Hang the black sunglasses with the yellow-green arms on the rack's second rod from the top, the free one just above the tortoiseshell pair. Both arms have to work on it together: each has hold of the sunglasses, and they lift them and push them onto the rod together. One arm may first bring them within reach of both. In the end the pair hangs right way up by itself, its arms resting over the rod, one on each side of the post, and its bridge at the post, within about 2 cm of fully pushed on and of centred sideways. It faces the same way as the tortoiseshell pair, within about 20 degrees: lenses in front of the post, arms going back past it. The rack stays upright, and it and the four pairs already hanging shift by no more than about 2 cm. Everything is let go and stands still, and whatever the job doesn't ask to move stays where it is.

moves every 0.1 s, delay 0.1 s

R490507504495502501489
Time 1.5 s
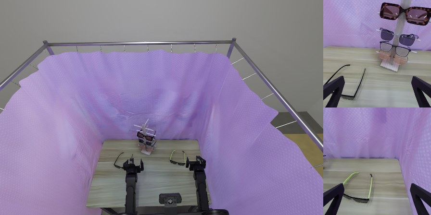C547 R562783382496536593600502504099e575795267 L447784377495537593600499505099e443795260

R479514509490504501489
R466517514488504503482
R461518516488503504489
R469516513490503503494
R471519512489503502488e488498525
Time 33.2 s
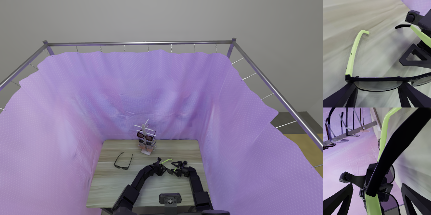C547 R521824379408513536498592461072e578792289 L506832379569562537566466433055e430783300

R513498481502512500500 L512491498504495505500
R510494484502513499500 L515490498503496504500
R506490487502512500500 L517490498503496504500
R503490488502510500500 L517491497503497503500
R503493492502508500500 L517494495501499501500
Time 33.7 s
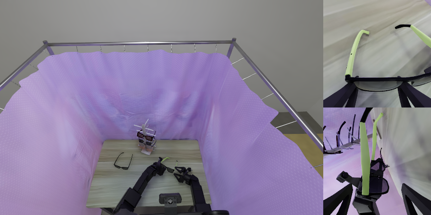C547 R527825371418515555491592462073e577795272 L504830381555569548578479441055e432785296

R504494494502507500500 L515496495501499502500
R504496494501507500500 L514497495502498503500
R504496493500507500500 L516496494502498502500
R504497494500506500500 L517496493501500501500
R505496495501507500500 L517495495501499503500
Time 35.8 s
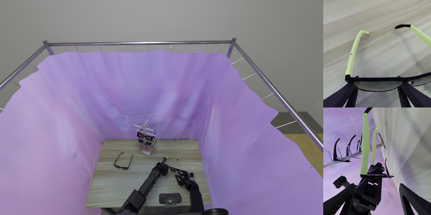C547 R529824368430514570484593466066e570796260 L509828381541572556585491448055e439788295

R490503510
R489504510e505500514
R489504508e507500512
R490504506500497499500
R495505507
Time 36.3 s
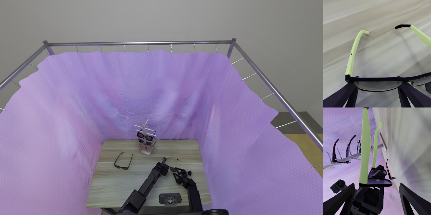C547 R526824371431514571484593466066e570796263 L509828381541572556585491448055e439788295

R493504507
R492503507
R493504504
R495503503e507499507
R495503502e507499506
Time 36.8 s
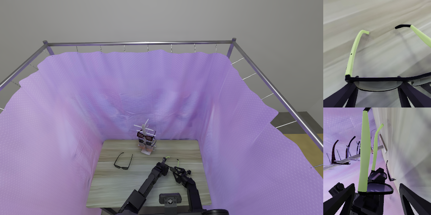C547 R525824373431514571484593466066e570796265 L509828381541572556585491448055e439788295

R496503501
R500503502
R499503502
R498501502499499500460
R498500501500499501460
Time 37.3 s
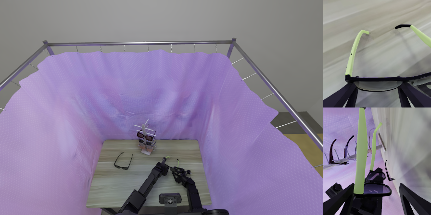C547 R524825373430515570485593466058e571796266 L509828381541572556585491448055e439788295

R500500501500500500460
R500502500499500500461
R500501500500500500461
R500501500500500500461
hold
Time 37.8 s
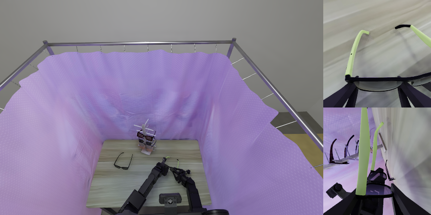C547 R524825374430514570485593466040e571796266 L509828381541573555585491448055e439788295

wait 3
R499488497501499499490 L499487497502499499500
R498474494503498499490 L498474495504498499500
R494454492508497498490 L493455492507498497500
R488445489510496497490 L488447489509497496500
R480442487510495497490 L480445488510497496500
R477441488511495497490 L477447488509497496500
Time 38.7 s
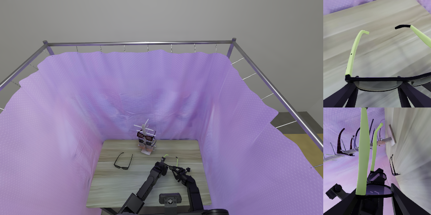C547 R521810371427512567489595471040e572796264 L505813378539567563588493453055e435789290

R472442489511495498490 L472447491510496497500
R469444489511495498490 L469449491510496497500
R465447491511494498490 L464452492510496497500
R461447493511494499490 L461452494510495498500
R459449496510494499490 L458454498510495498500e477494485
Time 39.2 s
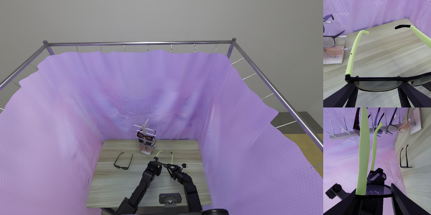C547 R506785367421505561496599486040e570796267 L490788373536555576591496460055e425787281

R458450497510494499490e492500527 L458454499510495498500e477492486
R457452500510494499490e493499534 L455457501510495498500
R456454501510494498490 L456458503509496498500
R457457507510494498490 L455461509509495498500
R456458512510495499490 L455462514509495499500
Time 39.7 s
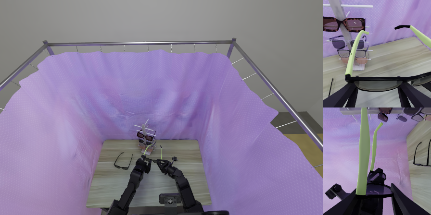C547 R486766369417501555501600500040e564795282 L470769374532541586594497467055e414783277

R463467517508496500490 L462473518507496500500
R471476517506496501490e495489540 L470481519506497501500
R479485515504497500490e503489535 L478490517503498500500
R483490512504497498490 L483495514
R489492507 L488497509500499501500
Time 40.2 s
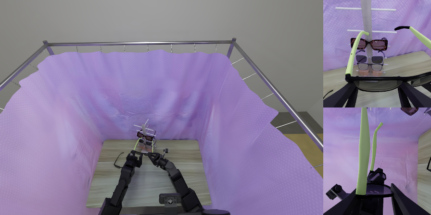C547 R473757377414498551503600509040e560791299 L457759381528532590596497471055e408779278

R491493506 L489497509
R491494507e504493517 L490499510501499502500
R491493508e507491520 L490498511
R493492506503498499490 L492499509
R494495505 L493500508
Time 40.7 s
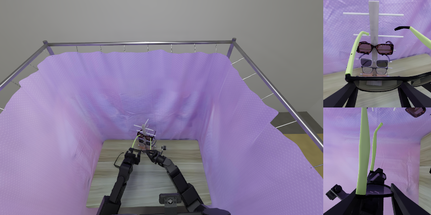C547 R471755380414497550502600509040e561788306 L454758384527531591596498472055e407777280

R494496505 L493501507500500501500
R494494505502499500490 L492499507e499498502
R494493505e505493513 L492499507
R495494503e505494511 L494499505
R497494499 L496500502
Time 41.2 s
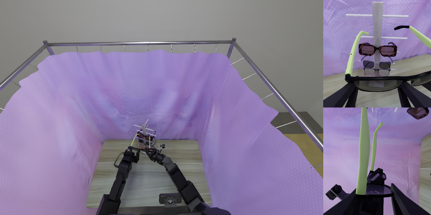C547 R469755383413497549503599511040e561786310 L452757387527531591596499472055e407777281

R498496498 L497502501
R498495497 L497502501
R498496497 L497501501
R498495497 L497501501
R498496497 L498500501
R499496498
R499497498
R499497499
R499497499
R500497499
R499498499
R500498499
R500498499
R500498499
R500498499
R500498499
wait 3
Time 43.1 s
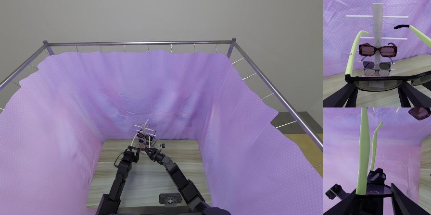C547 R469755383413497550502599511040e561785312 L452757387527531591596499472055e406776283

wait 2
R501502510499501500490 L501502510
R502504520498502501490 L502504520499501500500
R503507531495504501490 L504508529495503500500
R504510535492504501490 L503512532492503501500
R504509535490505502490e497488519 L504508532491503501500
R505508535489505502490e498487520 L505507531490504501500
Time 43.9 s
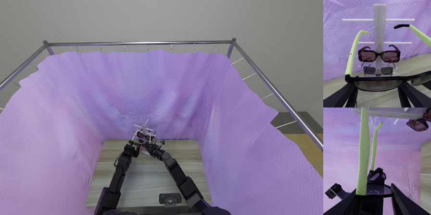C547 R468755394415498553500600504040e559782317 L452757399531537587594500467055e406772294

R508506535489506501490 L506507530488504501500
R507506533487506502490 L506507529487504502500
R507505531487507503490 L506505528488504503500
R507505531487507503490 L506506527488504503500
R508507529487507504490e497487515 L507509525488504502500
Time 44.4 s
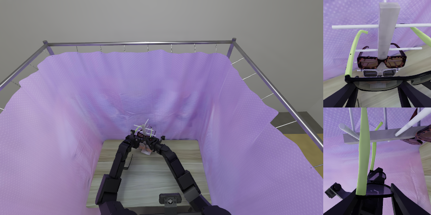C547 R469754406419505558498599489040e555777323 L453756411535553577592497460055e407763309

R508509529487507504490e500487516 L507511524488504502500
R510513526489506501490 L509515520488504502500
R510515523490505501490 L509517517490503502500
R509515517493504501490 L507516511493501501500
R507515513494503501490 L505517507494500501500
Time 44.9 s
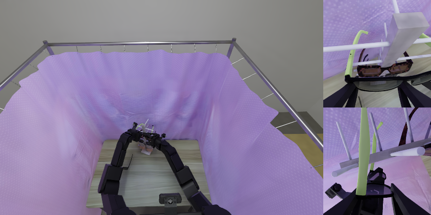C547 R470756415423512563492596473040e553772329 L454759421538566565589493455055e410754321

R508516512493503502490 L506516505495501501500
R508514513494503502490 L507514506495501500500
R508512512495503501490 L506512505496500500500
R508512511495502501490 L506512504497500500500
R508512510495502501490 L506512503497501500500
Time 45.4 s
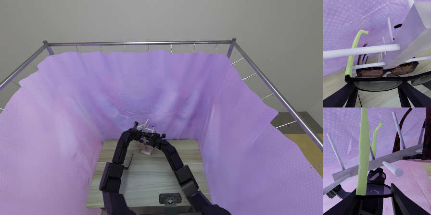C547 R470759417423514562491594468040e552772329 L455762423537570561589492455055e411753324

R508513511495503502490 L507513503496501501500
R508511510496503502490 L506511503497500501500
R508509508497502501490 L506508501
R508507507497502501490 L507506500
R508506507498503501490 L507505500
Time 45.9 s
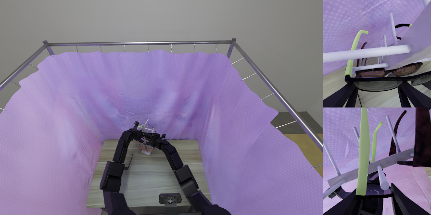C547 R470761418423515562490593465040e552771330 L455765424537572559589492455055e412752325

R508506507498503501490 L507505500
R508506507497502500490 L507505500
R507505506 L506504499
R505503505 L505503499
R504502504 L504501499
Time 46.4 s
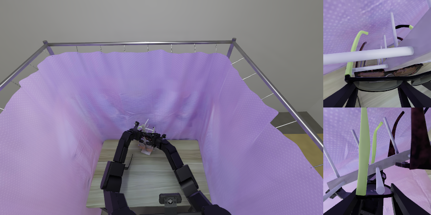C547 R471762419423516562490593464040e552771330 L455765425537572559589491456055e413752325

R504502504 L504501499
R505503503 L505501500
R505503501 L505502501
R505503499 L505503501
R505503498 L504504501
R504504498 L504503500
R503502498 L503503500
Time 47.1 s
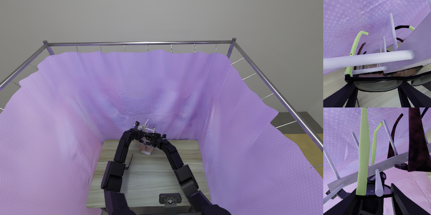C547 R472763419423516562490592463040e552771330 L456766425537571559589490455055e413752325

R502501498 L502502499
R502501498 L502502499
R502501498 L502502499
R502500499 L502502499
hold
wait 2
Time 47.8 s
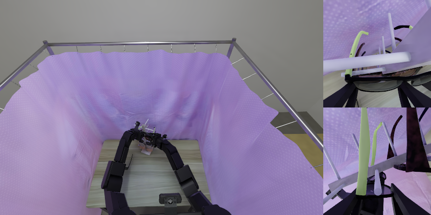C547 R472763419424516563490592463040e553772329 L457766425538572559589490455055e414752326

R500500499501500500518 L499499501
R500500498501500500518 L499499502
R500500498500500500516 L498500501500500500514
R499504498 L498498502500500499513
R502504495 L496494499500500499509
R506504492 L494490497
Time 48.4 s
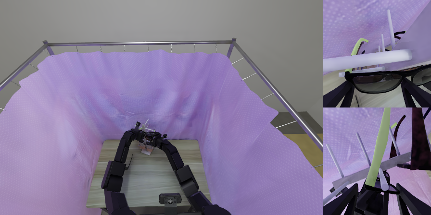C547 R473761419424515563489593465056e553772329 L457768425537573557588491454067e413752326

R514503487 L489481492
R517502484 L487476489
R513502487 L483478493503498499500
R509501489 L483483493502498499500
R507501490 L486487492
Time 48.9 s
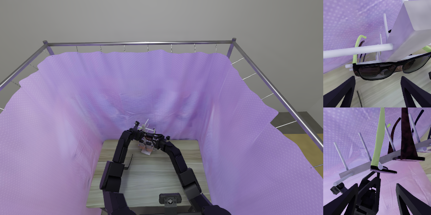C547 R479760414424515563489593464056e558776325 L456761421537574557588491454067e411752324

R509503491 L486487493
R508505492 L486489494e484493493
R506505493 L487490495e484492493
R503505495e497506493 L487494497
R503505495e496506493 L492492497
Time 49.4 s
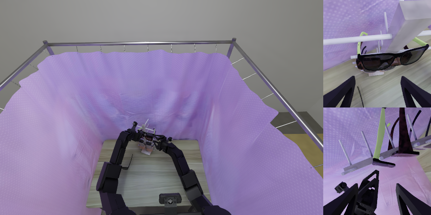C547 R483759411424515563489593465056e560778322 L453758418537573557589491454067e407750322

R503505495 L492491496
R500503492 L490489495
R500504494 L489491497e486490495
R499504496 L491492499e488490496
R498507498 L490495500
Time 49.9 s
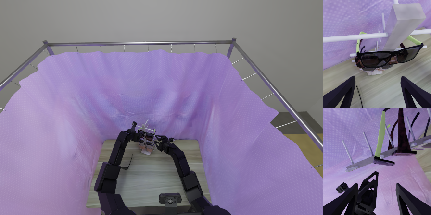C547 R485759409425515564489593465056e560779320 L452757416537574556588490454067e405749321

R498507499 L493492501
R498507498 L493493501
R498507498 L493493501
R498506499 L494494501
R499504500 L497496500
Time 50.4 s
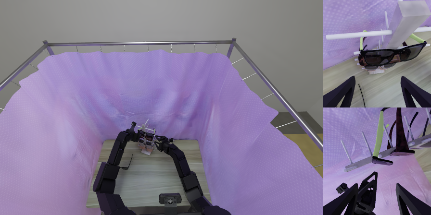C547 R485760409424515564489593464056e560780320 L451756416537573557589491455067e404748321

R499503500 L498497500
R500503500
R500502500
R500502500
R500502500
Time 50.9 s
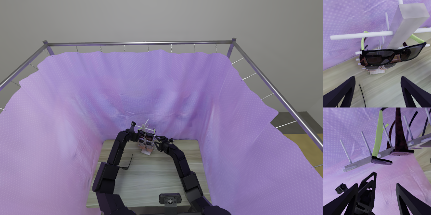C547 R485760409424515563489593464056e560780320 L451756416537573557589491455067e404748321

hold
hold
hold
hold
hold
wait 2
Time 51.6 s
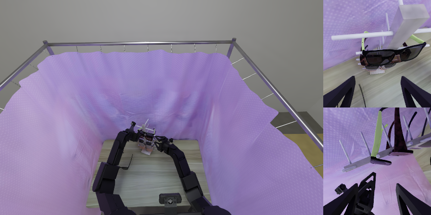C547 R485760409424516563489593464056e560780320 L450756416537573557589491455067e404748321

hold
hold
hold
hold
hold
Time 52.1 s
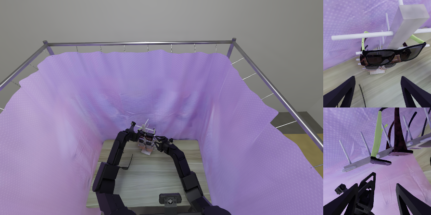C547 R485760409424516563489593464056e560780320 L450756416537573558589491455067e404748321

hold
hold
hold
hold
hold
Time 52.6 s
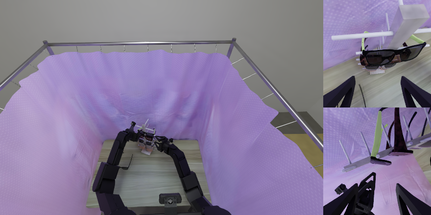C547 R485760409424516563489593464056e560780320 L450756416537573558589491455067e404748321

done
